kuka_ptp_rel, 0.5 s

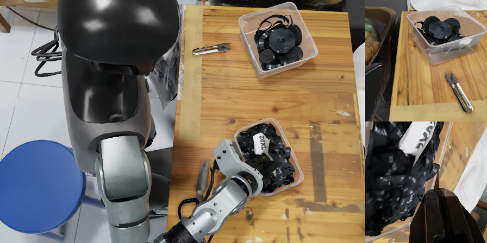R joints -7 -49 5 -32 -42 -2 48, 275 -143 97, 65 39 -65, 57 32 76, 1. L joints 11 17 78 -42 -23 49 -82, 158 281 181, 91 -33 -24, -34 -94 1, 82. Camera 71 -239 853, 6 28 -96, 98 -20 0

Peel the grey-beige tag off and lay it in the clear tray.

R: PTP_REL {A1 -5.18, A2 2.01, A3 4.46, A4 7.81, A5 -1.93, A6 -1.39, A7 -1.82}
R: GRIP(0.0)
